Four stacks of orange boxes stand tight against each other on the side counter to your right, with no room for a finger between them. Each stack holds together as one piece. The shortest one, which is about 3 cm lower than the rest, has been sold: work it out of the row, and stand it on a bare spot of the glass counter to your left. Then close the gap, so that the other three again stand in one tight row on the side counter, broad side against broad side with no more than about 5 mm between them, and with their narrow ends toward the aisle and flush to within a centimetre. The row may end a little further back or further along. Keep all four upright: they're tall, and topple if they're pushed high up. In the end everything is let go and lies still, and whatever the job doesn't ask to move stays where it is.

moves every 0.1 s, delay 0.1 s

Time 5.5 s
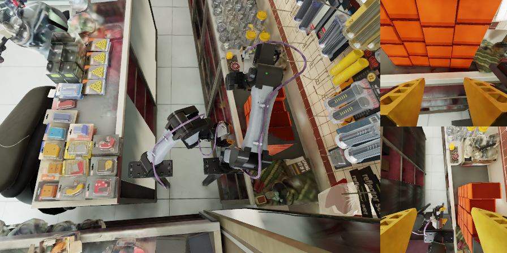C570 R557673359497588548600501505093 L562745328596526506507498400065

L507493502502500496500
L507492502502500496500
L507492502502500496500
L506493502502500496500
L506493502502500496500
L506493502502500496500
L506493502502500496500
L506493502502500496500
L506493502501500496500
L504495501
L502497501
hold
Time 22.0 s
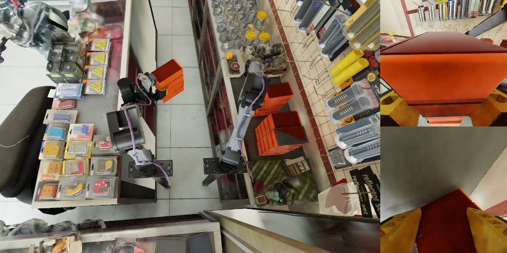C570 R608756383552577463585450516077 L474706380579511561561501421063

R511480475496503495500 L473454489519497506490
R510481473496503495500 L472454488518497506490
R510482470495504495500 L471454487518496507490
R509483465495505496500 L465454488518495507490
R509484469494505496500 L473455488518497508490
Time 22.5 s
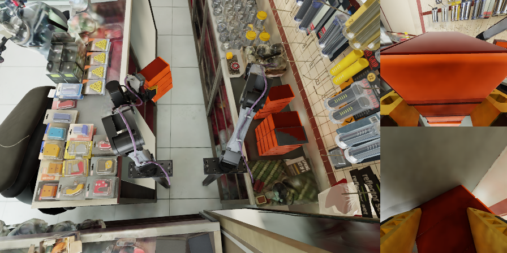C570 R608755377552577462585450515077 L460705381569511572572500431063

R509484468494505496500 L473454487518497509490
R508485468495505496500 L473453486517497510490
R506485464495506496500 L466451485518495510490
R507485467494506497500 L474451487518497511490
R507485469493505497500 L473450486519497512490
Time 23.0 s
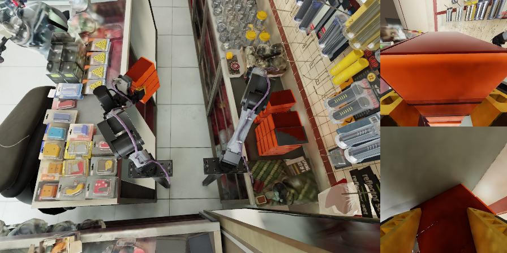C570 R608755370551576460585449512077 L444705379556512582582498443063

R507485469493504497500 L473449485518497513490
R505485465491504498500 L467449484518495514490
R506485468491504498500 L474449486518497514490
R506485468490503498500 L473448485518497515490
R505485467489503498500 L473448484517496516490
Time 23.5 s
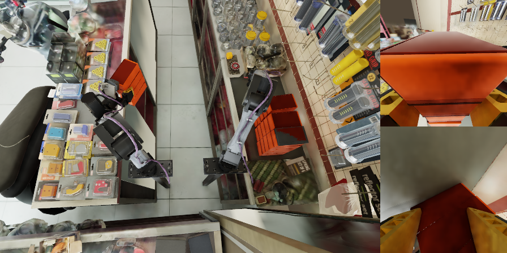C570 R609754365550576458586450511077 L430705376543512589590497457063

R505484464488502498500 L467448482517495517490
R505484467489502498500 L474448484517497517490
R505484472490502498500 L474448483516497518490
R505484473489502499500 L474450481515496518490
R505484473489502499500 L468451478515495518490
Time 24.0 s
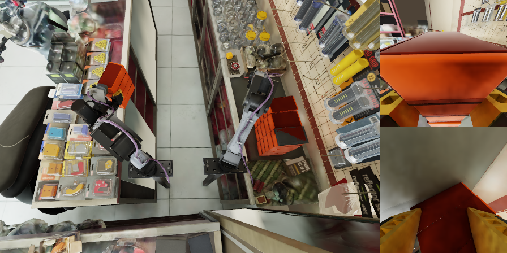C570 R609754363550575457586449510077 L417705371530512595595497470063

R505484473489502499500 L475451482514497518490
R505484473489502499500 L475452481514497519490
R505484473489502499500 L474452482513497520490
R505484473489502499500 L469454479512495520490
R504485474489501499500 L474454482512497520490
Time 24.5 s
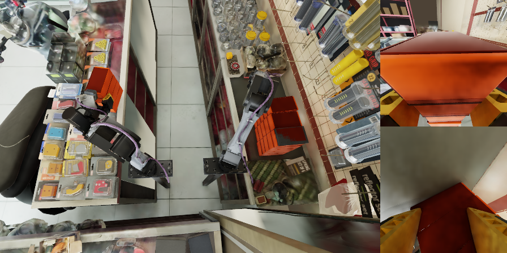C570 R609754362550575457586449509077 L405704364516512598599498484063

R502487491492500498500 L477465485511498519490
R501489507495499498500 L481478489510499518490
R501489517498499497500 L482485490509499517490
R493486527501498496500 L487492492508500516490
R482488532503497497500 L493495493508501517490
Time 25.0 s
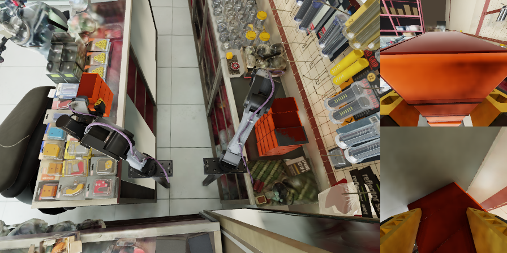C570 R611749365551575458584446506077 L394708359506512599600497495063

R476492529502496498500 L499495496508503517490
R467488523502495498500 L503493496507503514490
R463484516501495499500 L503489496507503513490
R463478511501496499500 L503489496506502511490
R469476509502497498500 L503490496505502509490
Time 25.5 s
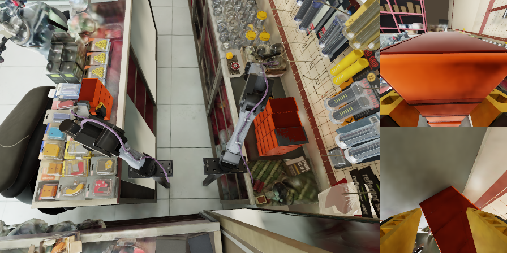C570 R604745374556575464582443507077 L393716358503513599600497497063

R472471509504498498500 L503495495503502506490
R475471508504498498500 L503498495502501504490
R477474508504498499500 L503500495501501503490
R478477508503498499500 L503503494501501502490
R480479508503498499500 L503504494501500501490
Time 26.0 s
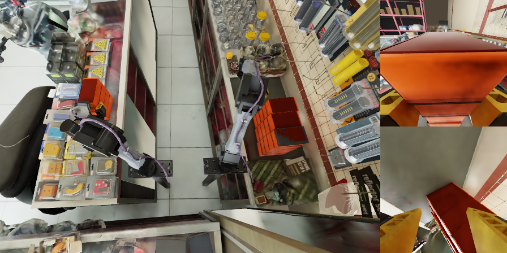C570 R597738375558575468580441507077 L393716358503512599600498497063

R482481508503498499500 L503505494
R484481508503498499500 L503507494500500500490
R485481509504498499500 L503508494499499499490
R485480509504498499500 L503509494
R484480510504497499500 L503511493498499497490
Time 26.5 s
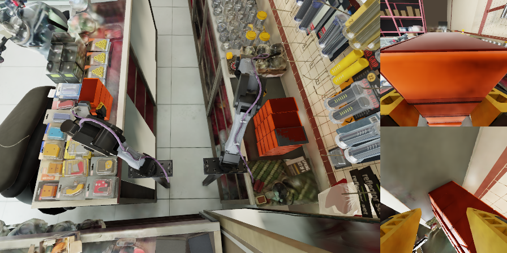C570 R593735376559575469580440507077 L393716359504511599600499496063

R486482509503497499500 L503511493498499497490
R488485508503498500500 L503511493498499497490
R490486508 L503511493498499497490
R491487507 L503511493498499497490
R491488508 L503510494498499497490
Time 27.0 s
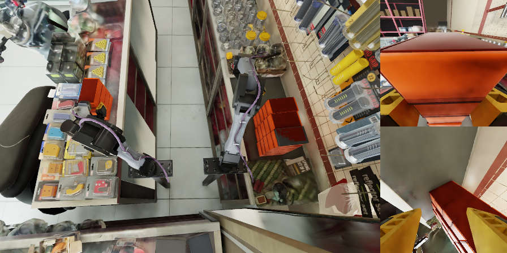C570 R592734376559575470579440507077 L393716359504511599600500496063

R491489507 L502510494498498496490
R491489507 L502510494498499496490
R491489507 L502510494498499496490
R491489507 L502510494498499496490
R491489507 L502510495498499496490
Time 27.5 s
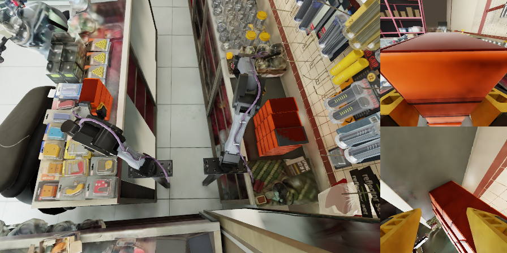C570 R592733377559575470579440507077 L393716358504510599600501496063

R492490506 L502510495498499496490
R494493503 L502510494498499496490
R497497500 L502510494498499496490
L502510495498499496490
L502510495498499496490
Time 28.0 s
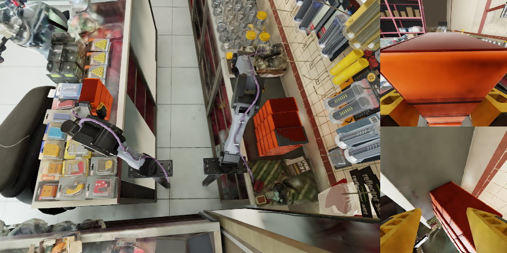C570 R590731378560575473579439507077 L393716358504510599600500496063

L502510495498499496490
L499509495498498495490
L497507495498498494490
L496500497500499498531
L496493499501500502531
L496493499501500502526
L498491501502501503500
L498487488501501503500
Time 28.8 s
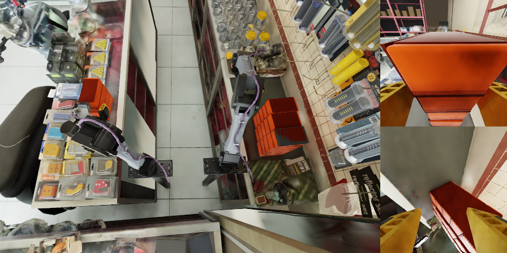C570 R590731378560575473579439507077 L392717358503511599600500497092

L498484478501501503500
L500483478501502502500
L507475478502504502500
L510471477501504502500
L512467478501505501500
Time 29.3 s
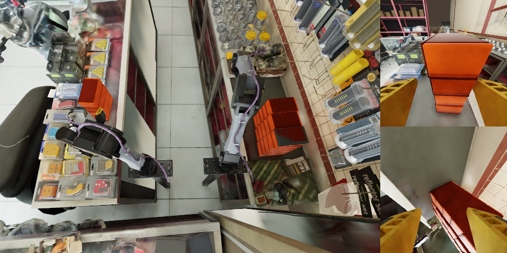C570 R590731378560575473579440507077 L389715350499511599600500501092

L514465482500505500500
L514473491501506499500
L511480497501506499500
L509486500501506499500
L507486501502505500500
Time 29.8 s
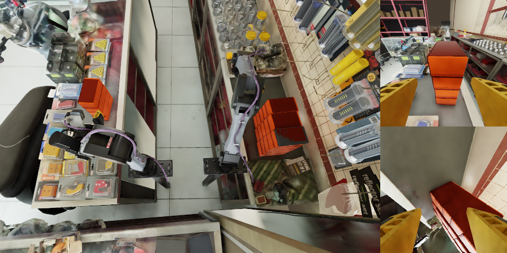C570 R590731378560575473579440507077 L391709344500512599600500500092

L505483501502504501500
L505483501503504502500
L505483501503504502500
L505483501503504502500
L505483501503504503500
L505483501503504503500
L505483501503504503500
L505483501503504503500
L505483501503504503500
L504483501502504503500
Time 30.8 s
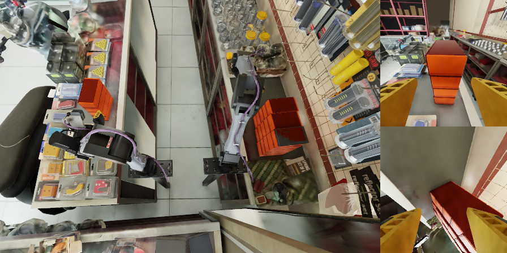C570 R590731378560575473579440507077 L392709344501512599600498499092

L503486501502503502500
L502491500
L502498500
hold
hold
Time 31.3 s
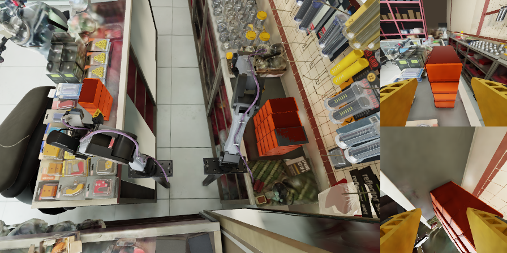C570 R590731378560575473579440507077 L392705345504510599600501496092

hold
R497504487495498493474
R494507475490496487474
R492511463485494482461
R495510461485493478474
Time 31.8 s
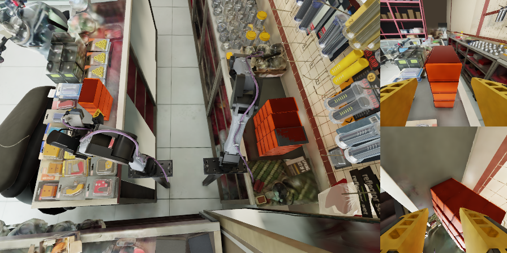C570 R587732373563571469577437513045 L392705344504510599600500496092

R501508459487494478469
R505504459490495480482
R507502462493495482491
R508502464497496486494
R509504465500496489495
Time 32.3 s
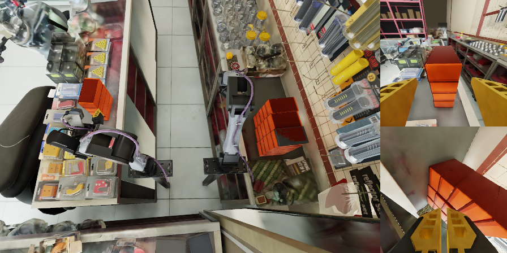C570 R584737354577550461562428531003 L392705344504510599600500496092

R509507465502497492500
R510508466504497494500
R511510466505497495500
R511511466505498496500
R510509480504498496500
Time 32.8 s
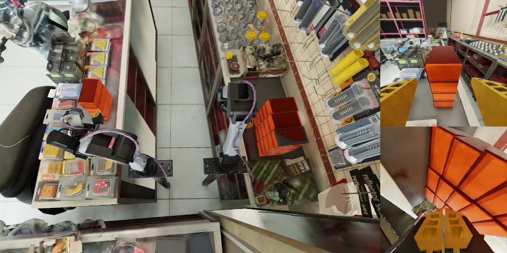C570 R585739336581545462558426534000 L392705344504510599600500496092

R511510479503498497500
R512511474502498497500
R512511462501498497500
R511508474500498497500
R512509477501497497500
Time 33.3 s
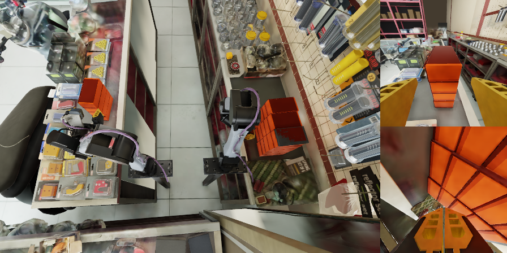C570 R587742322581546463557424532000 L392705344504510599600500496092

R513509478501497497500
R513509471500497497500
R511507478500498497500
R516505490501497497500
R520503498501497497500
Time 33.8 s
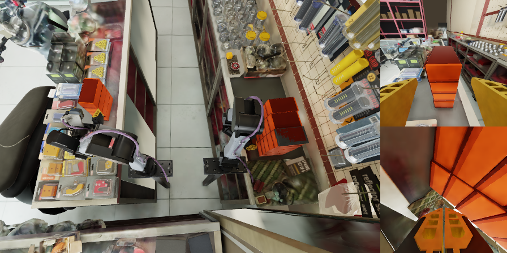C570 R589744310581546463558424531000 L392705344504510599600500496092

R519501501500497497500
R518500504499496496500
R516499505498496496500
R516499503497497496500
R514498503498497496500
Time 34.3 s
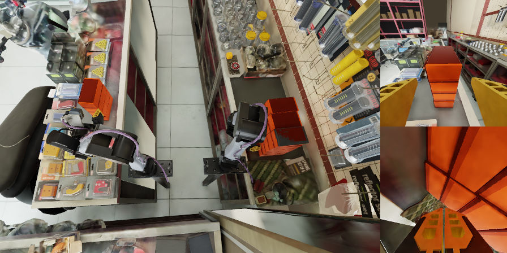C570 R594745310580548465558424529000 L392705344504510599600500496092

R513497504498497495500
R513496504499498494500
R514495504499499493500
R512495503499499494500
R510496502499499494500
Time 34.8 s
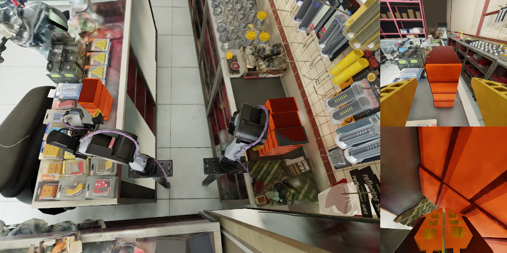C570 R597745311581547466557423530000 L392705344504510599600500496092

R508496501499499495500
R507497500499500495500
R506497499499500495500
R506497498499500495500
R506497498499500495500
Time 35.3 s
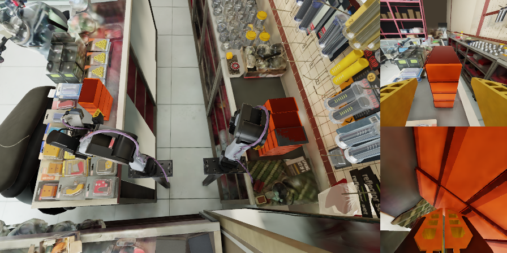C570 R597745312582546467556423530000 L392705344504510599600500496092

R506497498499500495500
R506497499499500495500
R506497499499500495500
R505498499499500496500
R504499498498500497500
R504499498498500497500
R504499498499500497500
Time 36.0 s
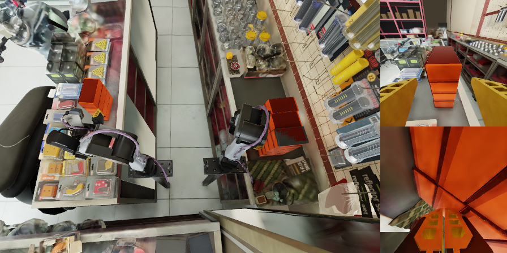C570 R598744312583545467555422531000 L392705344504510599600500496092

R504499498499500497500
R504499498499500497500
R504498499499500497500
R504498499499501497500
R504498499499501497500
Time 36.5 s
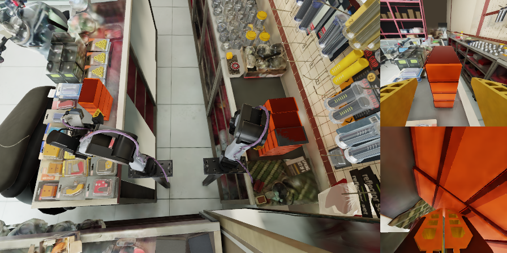C570 R598745312583545467555422531000 L392705344504510599600500496092

R504498499499501497500
R504498499499501497500
R504498499499501497500
R504498499499501497500
R503498500
R503498500
R503499501
R503499501
R502499501
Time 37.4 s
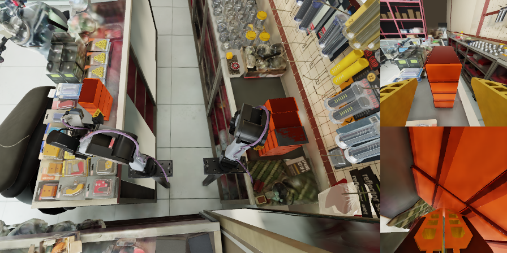C570 R598744311583544466554422531000 L392705344504510599600500496092

R504499501
R505499501
R507499501
R507499502
R507499502
R507499503
R506499502
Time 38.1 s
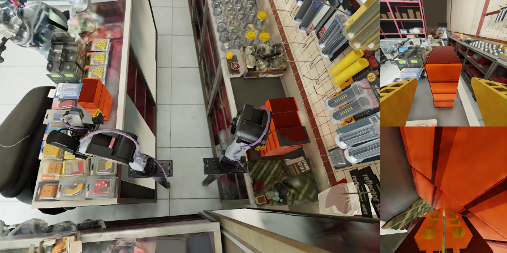C570 R600744311583543465554422532000 L392705344504510599600500496092

R504499503
R502499503
R502499503
R493500501
R485501500501499500500
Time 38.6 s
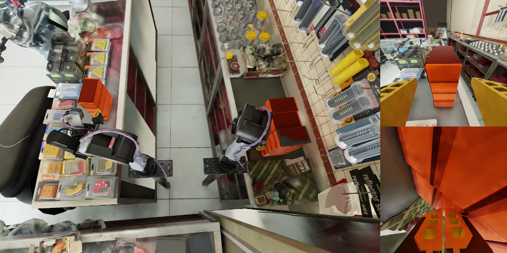C570 R601744311583543464554422533000 L392705344504510599600500496092

R478502499501499501514
R472502497499500503506
R471499500498501503512
R472497502498503504506
R478497499498505504507
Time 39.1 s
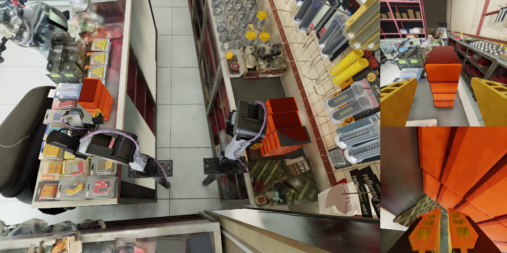C570 R594744314586542470550420533011 L392705344504510599600500496092

R481496496497506504523
R483496494496505505523
R484497496495504505512
R486497496495504505500
R487498496494504504500
